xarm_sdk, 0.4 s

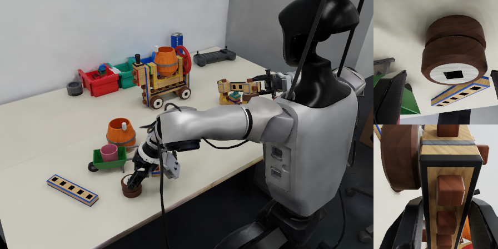R 278 -123 157, 32 95 0, 38 -13 92, 31. L 239 334 49, 32 38 -87, -75 66 1, 66. Camera -325 574 625, 67 -49 -57, -59 -81 0
right.set_servo_cartesian([278.5, -123.2, 157.0, 89.8, -23.7, 161.4])
right.set_gripper_position(320)
left.set_servo_cartesian([238.6, 334.3, 49.0, 179.1, 29.5, -131.6])
left.set_gripper_position(678)

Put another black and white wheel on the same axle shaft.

right.set_servo_cartesian([278.5, -123.2, 157.0, 89.8, -23.8, 161.4])
right.set_gripper_position(0)
left.set_servo_cartesian([243.8, 345.5, 31.5, 179.6, 29.7, -129.9])
left.set_gripper_position(685)
